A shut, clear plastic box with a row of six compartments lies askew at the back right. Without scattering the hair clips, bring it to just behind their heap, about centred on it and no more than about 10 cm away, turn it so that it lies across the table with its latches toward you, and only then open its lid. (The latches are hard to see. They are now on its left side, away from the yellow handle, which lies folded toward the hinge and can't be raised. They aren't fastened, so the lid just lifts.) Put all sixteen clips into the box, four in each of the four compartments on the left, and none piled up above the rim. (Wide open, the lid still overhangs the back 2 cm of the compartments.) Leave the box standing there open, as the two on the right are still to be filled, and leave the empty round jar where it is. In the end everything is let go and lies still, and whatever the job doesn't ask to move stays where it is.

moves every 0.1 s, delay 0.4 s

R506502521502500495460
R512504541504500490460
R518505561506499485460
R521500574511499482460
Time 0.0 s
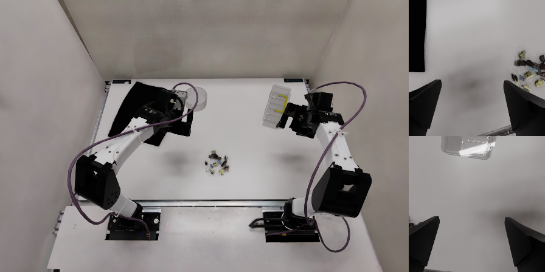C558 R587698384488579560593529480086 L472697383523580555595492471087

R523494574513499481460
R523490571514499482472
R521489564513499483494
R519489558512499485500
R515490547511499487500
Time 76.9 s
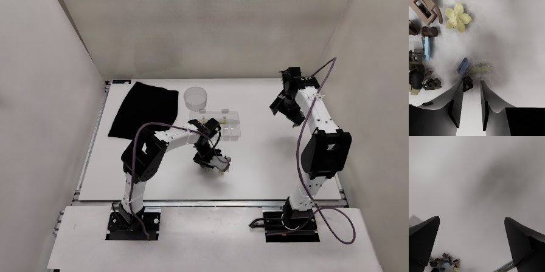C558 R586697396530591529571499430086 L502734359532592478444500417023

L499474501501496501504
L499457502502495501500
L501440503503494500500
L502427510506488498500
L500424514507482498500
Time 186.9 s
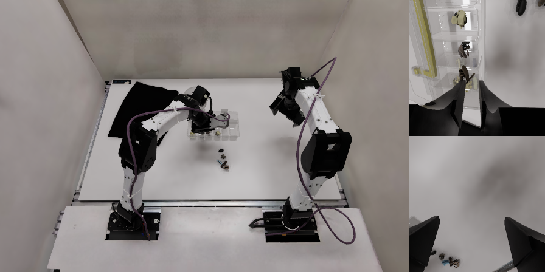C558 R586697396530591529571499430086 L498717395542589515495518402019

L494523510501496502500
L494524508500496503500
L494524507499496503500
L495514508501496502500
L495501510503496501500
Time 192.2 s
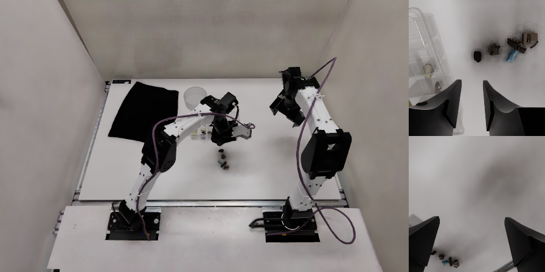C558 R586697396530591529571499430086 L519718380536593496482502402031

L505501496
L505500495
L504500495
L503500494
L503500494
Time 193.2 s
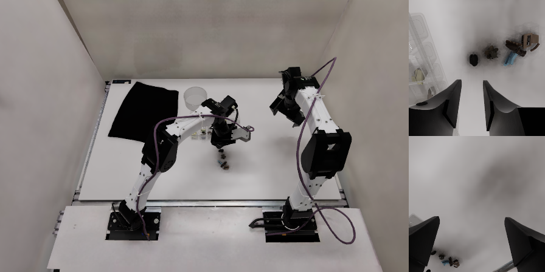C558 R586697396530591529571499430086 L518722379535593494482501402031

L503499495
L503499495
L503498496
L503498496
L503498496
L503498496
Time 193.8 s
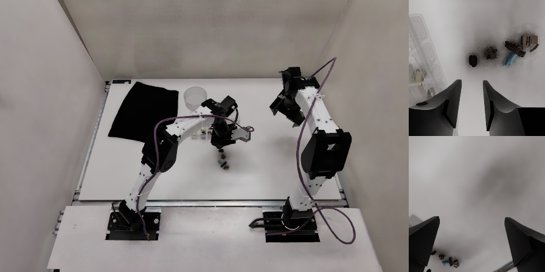C558 R586697396530591529571499430086 L519722379536593494482500402031

L503498496
L503498496
L503498496
L503498496
L502498497
L502498497
L501498498
L500498499
L500498499
L501509499
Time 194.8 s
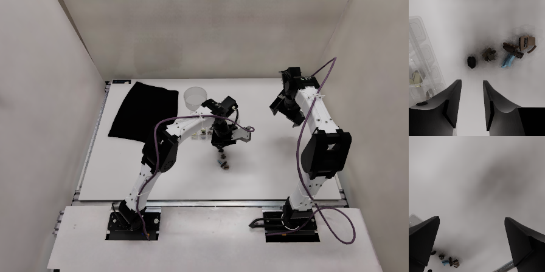C558 R586697396530591529571499430086 L519722378536593493482500402031

L502520498
L502527498
L503527500
L505520504
L505516505502499498500
L505514505
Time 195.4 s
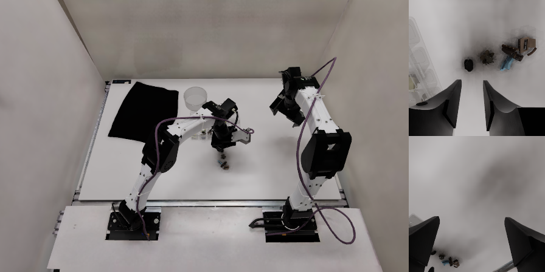C558 R586697396530591529571499430086 L519726377535593492482498402031

L503515504
L501517502
L500517502
L500513501
L500512501
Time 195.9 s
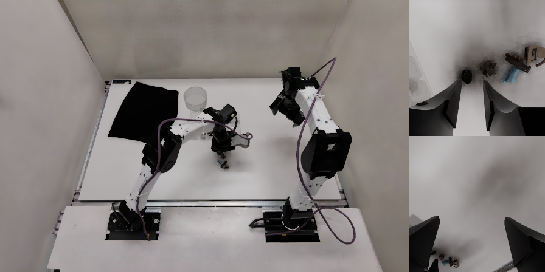C558 R586697396530591529571499430086 L519732377537593493482499402031

L499512500
L499512500
L499512500500501501494
L499512500500501501494
L499512500500501501488
L498512501500501501488
L497512501500501502488
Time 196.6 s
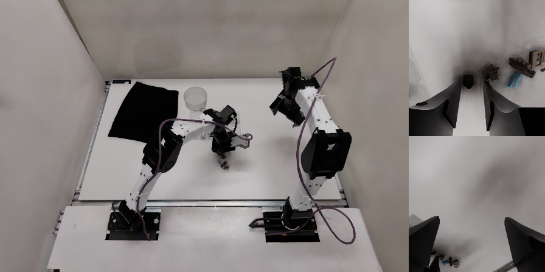C558 R586697396530591529571499430086 L520734377537592493483500401030

L497512501500500502490
L496512501500500502491
L496513501500500502494
L496512501500501502494
L496495501501500502504
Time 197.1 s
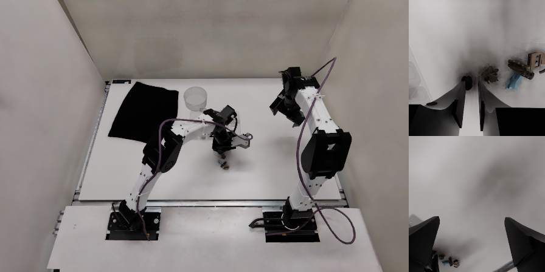C558 R586697396530591529571499430086 L521734377539592493483499401017

L496478501
L496461501502499502500
L496444502503499502500
L498428504506497500500
L496419503508496500500
L484429511511493499500
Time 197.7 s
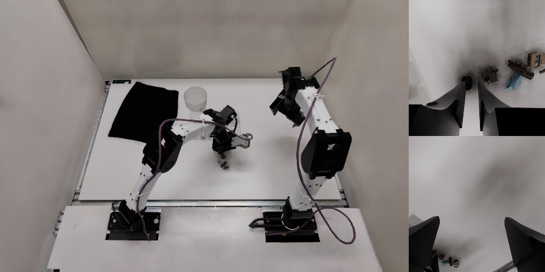C558 R586697396530591529571499430086 L520734377538592492483499401017

L473438520513491498500
L467451525514490498500
L463467534513490499500
L463479543513490499500
L465485548513492498500
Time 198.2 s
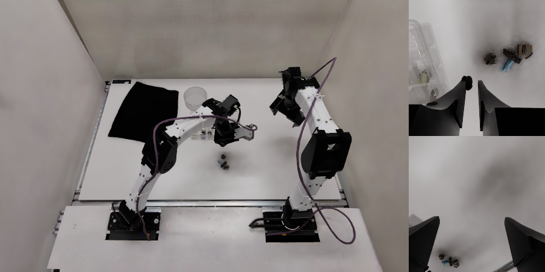C558 R586697396530591529571499430086 L522717378539592498485504401017

L471490544512494498500
L478493539512497498500
L487497530510499498500
L493502522509501499500
L496507518508501499500
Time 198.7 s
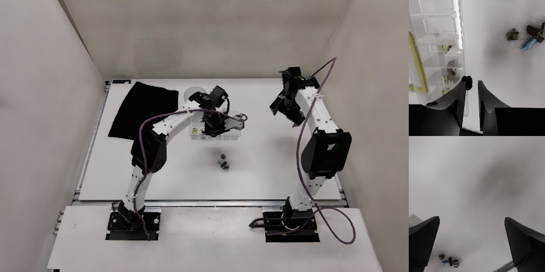C558 R586697396530591529571499430086 L511712388540591509496512401017

L496511516507501500500
L496507516506500500500
L497505517506500500500
L497506517506499500500
L495510515504499501500
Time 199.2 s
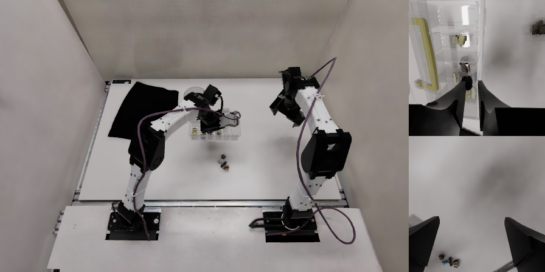C558 R586697396530591529571499430086 L507717394541590514497516401017

L494511513504499501500
L494510514504499501500
L494508513504499501500
L495506514504499501500
L495506514504499501500
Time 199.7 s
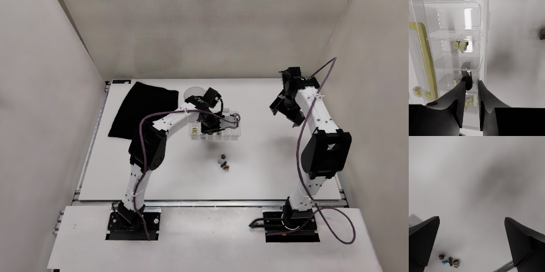C558 R586697396530591529571499430086 L508721396542589516497518402017

L494504513503499501500
L493502512503499502500
L493499511503499502500
L493498511503499501500
L493498511503499501500
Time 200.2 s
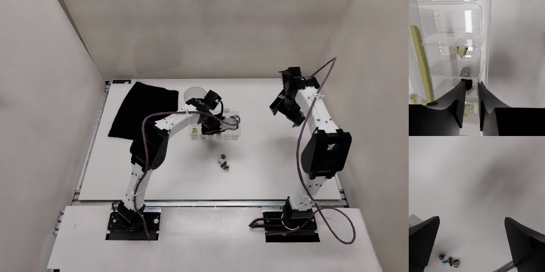C558 R586697396530591529571499430086 L509724396543589516497519402017

L493498511503499501500
L492498511503499501500
L492498511503499501500
L493498510503499502500
L495498508503500502500
L496498507503500502500
L496498507503500501500
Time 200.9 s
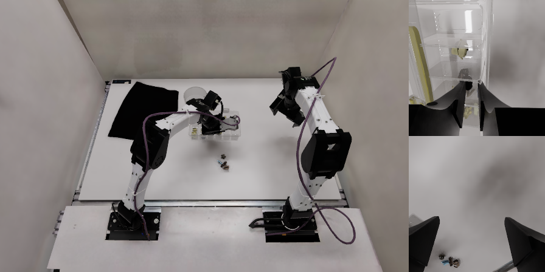C558 R586697396530591529571499430086 L509725397543589516498519402017

L496498507503500501500
L496498507503500501500
L496499506
L495499506
L495499506
L495499505
L495498505
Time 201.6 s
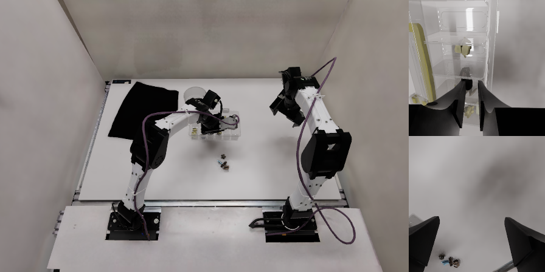C558 R586697396530591529571499430086 L508725398543589517498520402017

L495499505
L495499505
L495498505
L495499505
L495499505
L495498505
L495499505502500502514
L495499505502500502506
L495498505
L495498505
L495498505
L495499505
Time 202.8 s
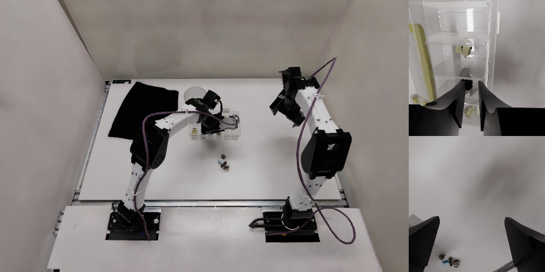C558 R586697396530591529571499430086 L508725398543589517498520402022

L495499505
L495499505
L495498504
L497479499
L499460494
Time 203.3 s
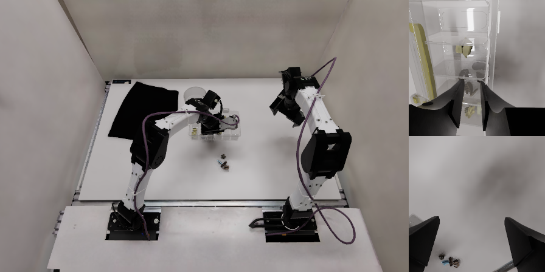C558 R586697396530591529571499430086 L508725398543589517497521402023

L503446483500502501505
L507435474499505501505
L512448452496514502500
L516461432493523503500
L518475418490531504500
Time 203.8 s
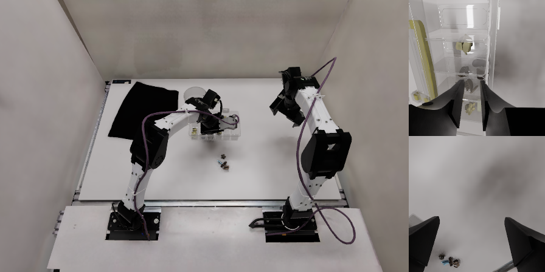C558 R586697396530591529571499430086 L507724398541589517497520402023

L518484414487535505500
L513500421487533505500
L508511430487531504500
L503518448489524503500
L500520463491518501500
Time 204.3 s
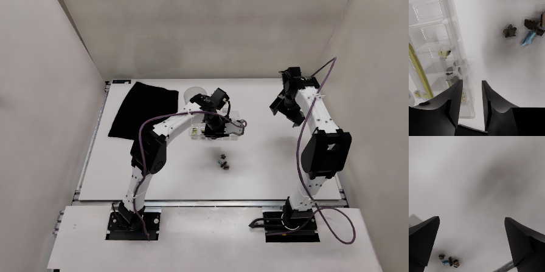C558 R586697396530591529571499430086 L514713383539592504477514404027

L500513477494511500500
L500510485496507499500
L503505489497505498500
L505503491498504498500
L505500491498503498500
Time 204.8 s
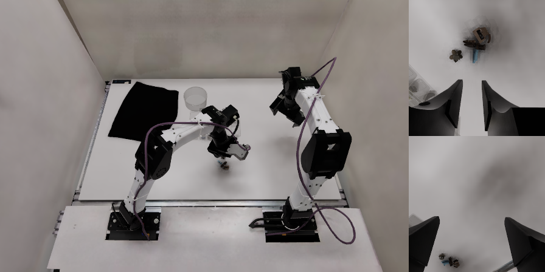C558 R586697396530591529571499430086 L516720364531593482448501414027

L504499491498502498500
L504499490497502499500
L503498490497502499500
L504497490497502499500
L504497490497502499500
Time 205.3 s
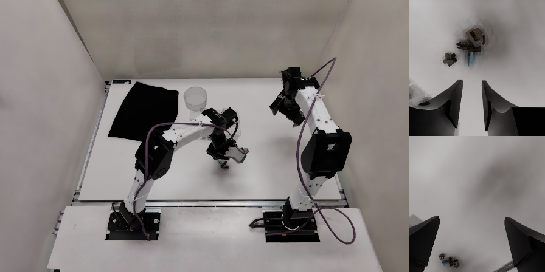C558 R586697396530591529571499430086 L516722363530593481446500416027

L504497490497502499500
L503497490497502499500
L504497490497502499500
L503497491497502499500
L502497492
L501497493
L501498494
L501498494
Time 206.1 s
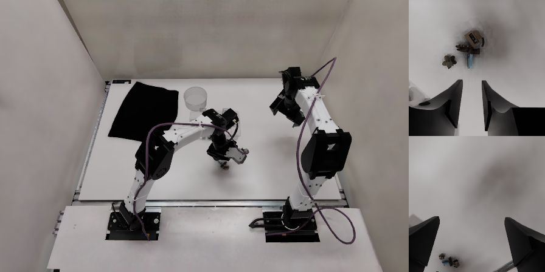C558 R586697396530591529571499430086 L516722362530593480445500416027

L501497494
L501498494
L501498494
L501498494
L501498494
L501498494
L501498494
L501498494
L501498494
L501498495
L501498496
L500498496
L500498498
L499498499
L499498499
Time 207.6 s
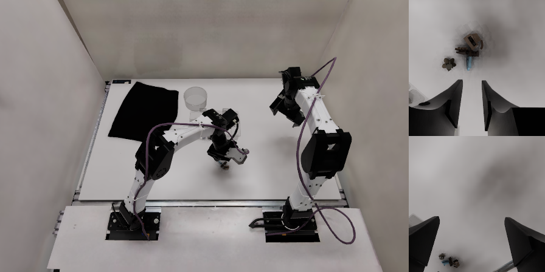C558 R586697396530591529571499430086 L517722362531593479444500417027

L499498499
L500508498
L501518497
L501518498
L501522499
L503521502
L502522502
L502517502
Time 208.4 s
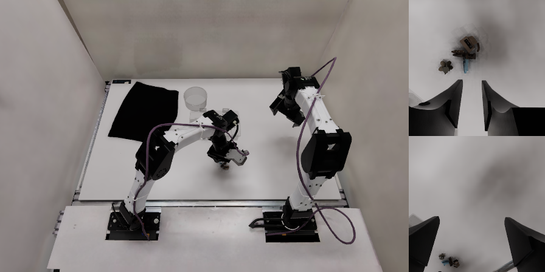C558 R586697396530591529571499430086 L517724360530592477444498417027

L502515503
L502513503
L501514502
L500515501
L500516500
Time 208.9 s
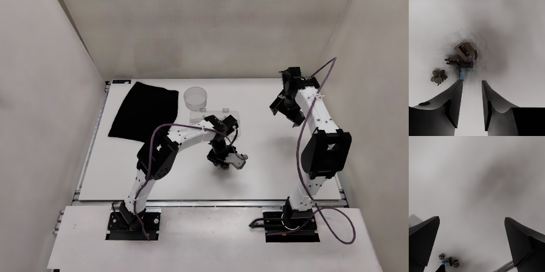C558 R586697396530591529571499430086 L517730360530592477443498418027

L499519500
L498517499
L500511501
L500508501
L500508501
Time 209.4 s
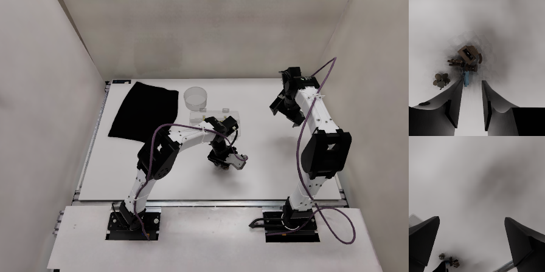C558 R586697396530591529571499430086 L517733360531592478443499418027

L500508501
L501508501
L501508501
L500508501
L500508501
L500508501501499500494
L500508501501499500494
L500508501501499500488
L498508499500499501488
L498508499500499501489
L498508499500499501492
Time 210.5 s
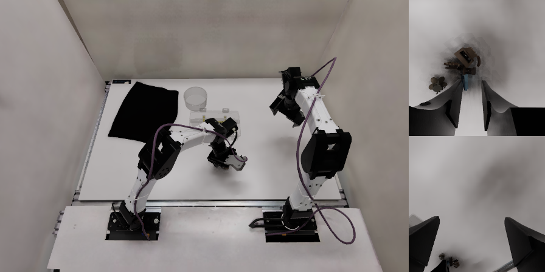C558 R586697396530591529571499430086 L517734360531592477443498418026

L498508499500499501495
L498508499500499501495
L498491500501497501504
L498474500501496501500
L498457500502495500500
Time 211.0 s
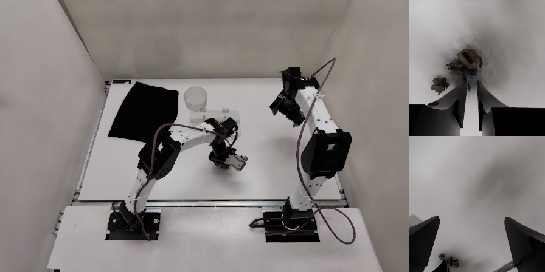C558 R586697396530591529571499430086 L518734360532592478443499418015

L499440501503493499500
L500425508506488497500
L499415514508483496500
L496427527510478496500
L492443537510475497500
L488464536508478499500
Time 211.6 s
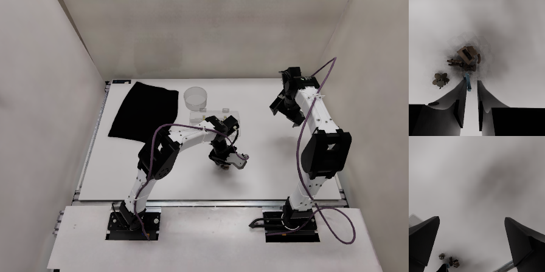C558 R586697396530591529571499430086 L518731360531592477445498417015

L486477544508477500500
L487483551508478499500
L490488556509478499500
L492493560509477498500
L493496561509477498500
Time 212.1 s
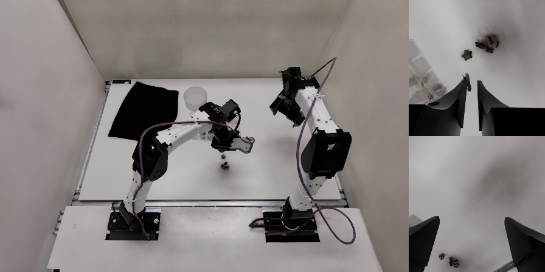C558 R586697396530591529571499430086 L520710367540591491462508408015

L495494562510477497500
L497497556510481497500
L497501548510484497500
L497507535508488498500
L498510528507491498500
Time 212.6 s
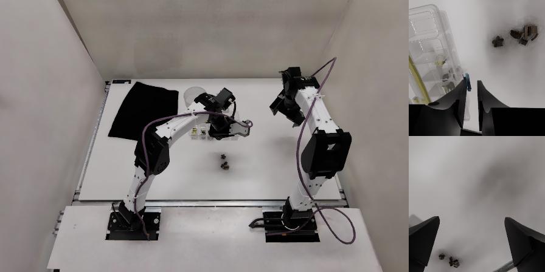C558 R586697396530591529571499430086 L517710383540591504482513402015

L498515523506493498500
L496521520504494499500
L495517519504494500500
L496513520505494499500
L497510519505494499500
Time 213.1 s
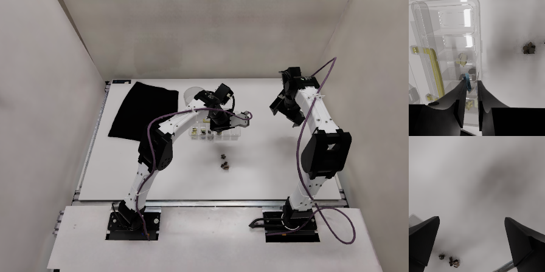C558 R586697396530591529571499430086 L518713393542590513493518402015

L496510518505494499500
L496508518505494499500
L496509518504494500500
L495508518504494500500
L495509517504494500500
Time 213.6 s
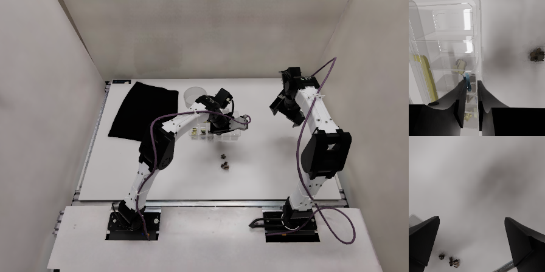C558 R586697396530591529571499430086 L518720394542590514493518402015

L494507517504494500500
L494503516504494500500
L494501516504495500500
L493500515504495500500
L493500515504495500500
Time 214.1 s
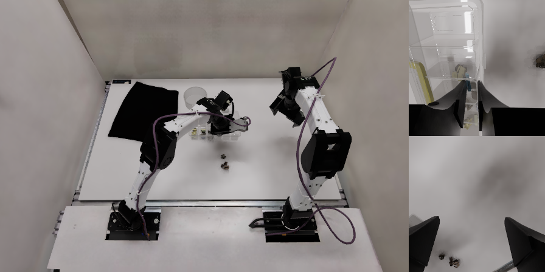C558 R586697396530591529571499430086 L519724395542590514493518402015

L493499514504495500500
L493499514503495500500
L493499514503495500500
L493498514503495500500
L493498514503495500500
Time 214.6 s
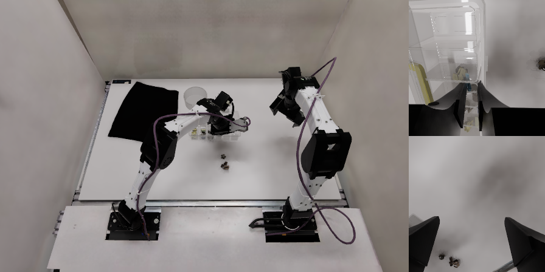C558 R586697396530591529571499430086 L519725396542590514494519402015

L494498513503495500500
L494498513503495500500
L494498513504495500500
L494498513503495500500
L494498513503495500500
L494498513503495500500
L494498513503495500500
L494498513503495500500
L494498513503495500500
L494498513503495500500
L495498512503495500500
L497498510503496500500
L499498506502498500500
L500498503
L501499502
L501499502
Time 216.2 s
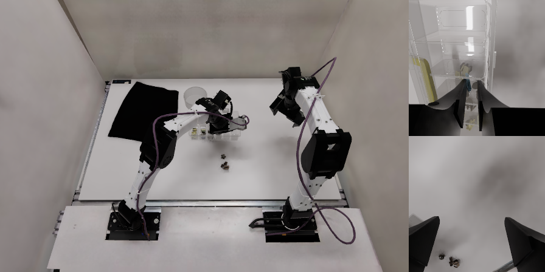C558 R586697396530591529571499430086 L517725398541589517497520402015

L501499502501499500514
L501499502501499500506
L501499502
hold
L500499501
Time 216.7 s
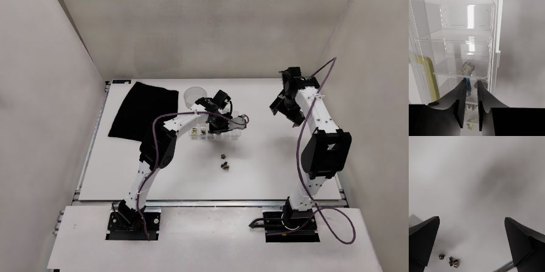C558 R586697396530591529571499430086 L517725399541589518497521402015

L501498501
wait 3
L502481496
L503463492
L504449485500498500517
L504440478499496500517
L505455457493485500513
L507468438488475499500
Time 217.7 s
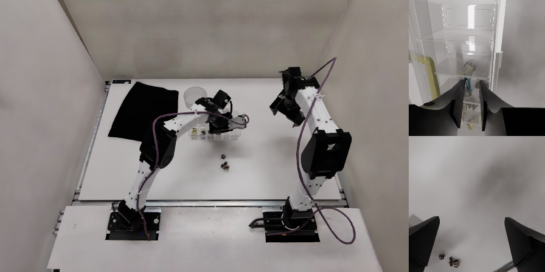C558 R586697396530591529571499430086 L517724399541589519499521402021

L506480429485466498500
L504488429483460497500
L502502444486463497500
L500514458489468497500
L499517475494477497500
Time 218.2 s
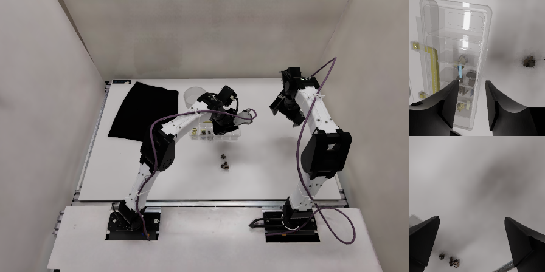C558 R586697396530591529571499430086 L520713391538590520513516402037

L502513486498484496500
L506500495502490494500
L508493499504495494500
L508489499504498495500
L507486498504500495500
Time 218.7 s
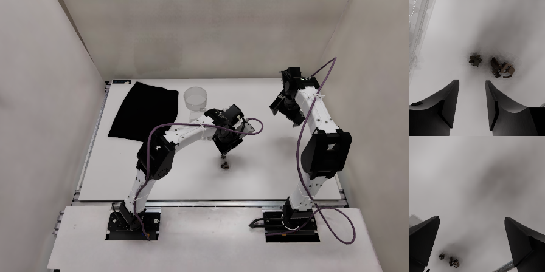C558 R586697396530591529571499430086 L519722371528595515547501412037

L505487496503501496500
L503487495503501497500
L503486495503501497500
L503485495503501497500
L503485495503502497500
